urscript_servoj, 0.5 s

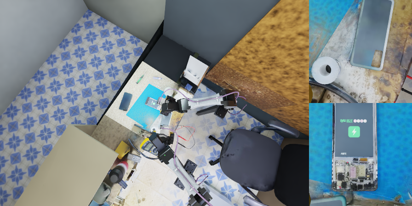R joints 38 120 92 -36 15 24, 416 -35 85, 49 6 -87, 18 -98 3, 89. L joints -18 90 66 -44 22 40, 317 143 138, 22 -46 -86, -89 -46 2, 93. Camera 389 137 1120, 9 -14 -99, -84 -54 0
servoj([0.6713, 2.0920, 1.6011, -0.6303, 0.2631, 0.4204]) # right
rq_move(12) # right
servoj([-0.3151, 1.5695, 1.1600, -0.7758, 0.3786, 0.6924]) # left
rq_move(0) # left

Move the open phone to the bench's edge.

servoj([0.6832, 2.0562, 1.6093, -0.5946, 0.2757, 0.4298]) # right
rq_move(9) # right
servoj([-0.3300, 1.6593, 1.1234, -0.6644, 0.4746, 0.8460]) # left
